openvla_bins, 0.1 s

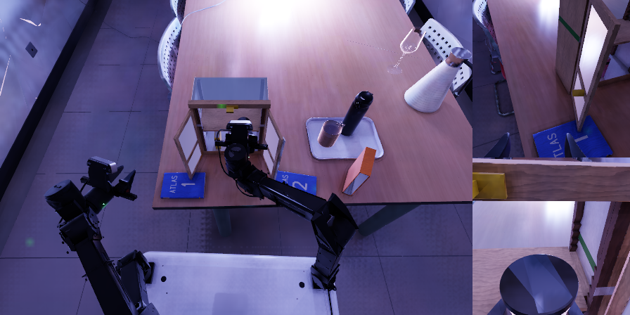R 24 -100 883, 11 -80 59, 99 8 -8, 35. L -323 41 759, 33 -59 74, 94 29 -19, 38. Camera 962, -2 -51 -86

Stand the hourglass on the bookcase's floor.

128 135 136 128 130 129 86 128 128 128 128 128 128 111
